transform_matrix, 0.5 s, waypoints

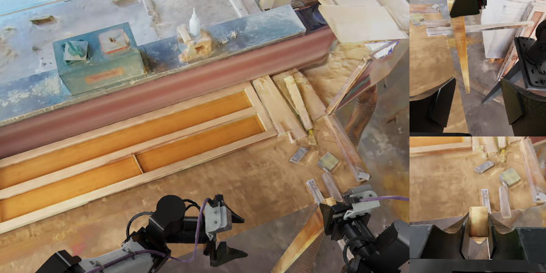R 271 -307 100, 91 22 -36, 23 -97 0, 25. L 196 -87 115, 1 -99 -17, -99 -3 14, 75. Camera 51 -14 882, 47 1 -88, 0 -100 -1
right matrix: 0.350 0.231 0.908 0.271 0.080 -0.973 0.217 -0.307 0.933 -0.003 -0.359 0.100; gripper: 0.025
left matrix: 0.143 -0.990 0.008 0.196 -0.165 -0.032 -0.986 -0.087 0.976 0.140 -0.168 0.115; gripper: 0.075

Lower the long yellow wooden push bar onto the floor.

right matrix: 0.392 0.263 0.882 0.263 0.017 -0.960 0.279 -0.294 0.920 -0.094 -0.381 0.076; gripper: 0.000
left matrix: 0.146 -0.989 0.018 0.196 -0.166 -0.042 -0.985 -0.087 0.975 0.140 -0.170 0.114
